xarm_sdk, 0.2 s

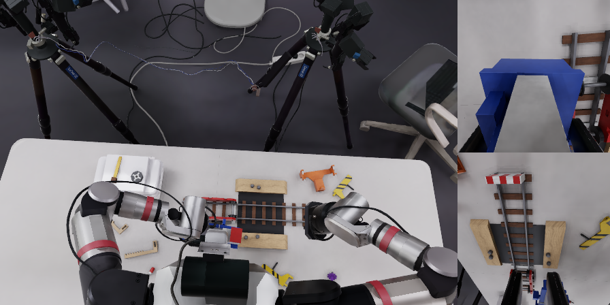R 262 -278 195, 7 24 -97, -100 2 -7, 23. L 225 89 117, -1 0 -100, 100 -9 -1, 76. Camera 46 -34 1358, 37 2 -93, 5 -100 -1
right.set_servo_cartesian([262.1, -278.5, 194.8, -176.1, 14.0, -90.3])
right.set_gripper_position(226)
left.set_servo_cartesian([225.1, 88.5, 117.3, -179.4, 0.1, 85.0])
left.set_gripper_position(744)

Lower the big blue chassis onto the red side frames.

right.set_servo_cartesian([262.1, -278.7, 194.8, -176.1, 14.0, -90.4])
right.set_gripper_position(237)
left.set_servo_cartesian([290.7, 86.6, 122.8, -179.9, 0.0, 88.0])
left.set_gripper_position(338)
